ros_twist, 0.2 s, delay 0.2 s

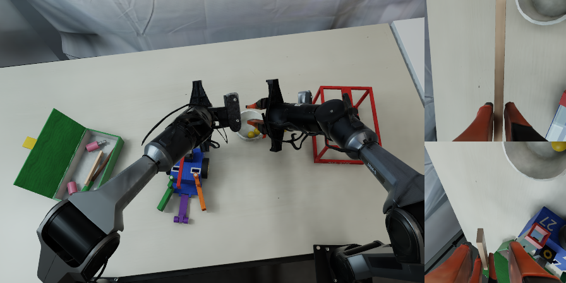R 360 -122 172, 48 59 -64, -81 3 -58, 22. L 386 -7 157, 57 -13 -81, -82 0 -57, 5. Camera 9 -5 867, 39 -1 -92, -12 -99 -4

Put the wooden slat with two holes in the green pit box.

right_twist: {linear: {x: 0.002, y: 0.000, z: -0.001}, angular: {x: 0.00, y: 0.00, z: 0.00}}
right_gripper: {position: 0.023}
left_twist: {linear: {x: -0.069, y: 0.254, z: 0.037}, angular: {x: -0.31, y: 0.17, z: 0.66}}
left_gripper: {position: 0.000}
